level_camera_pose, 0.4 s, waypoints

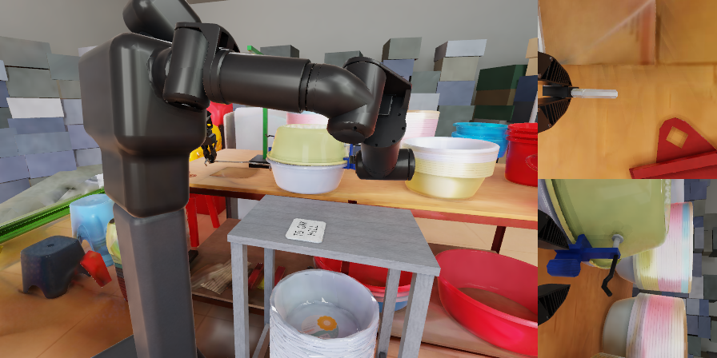R 333 198 950, 11 18 98, 99 -3 -10, 37. L -308 297 1402, 7 96 25, -96 0 28, 12. Camera 360, 0 28 96, 100 0 0
R583549487511518598599497490037 L423574601507596525404500528012

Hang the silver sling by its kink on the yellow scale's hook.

R567536488548505587588499452029 L423574601507596525404500528000
